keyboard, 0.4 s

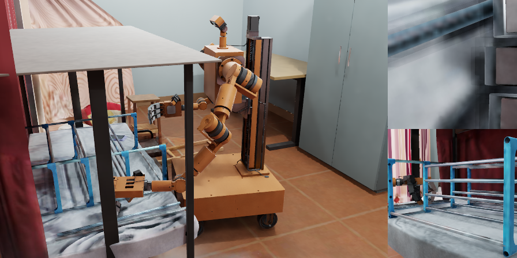R -180 748 2458, 23 -12 -97, 56 -80 23, 114, tips -130 -31 146, -226 -161 109, -204 -194 105, -174 -219 94. L -330 930 1527, 8 97 24, -65 23 -72, 35, tips -135 61 127, -131 103 125, -106 129 125, -82 153 111. Base. Camera 964, 0 34 94, 100 0 0

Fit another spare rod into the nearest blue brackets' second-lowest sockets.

R> x1 L> d4 f1 w2 x1
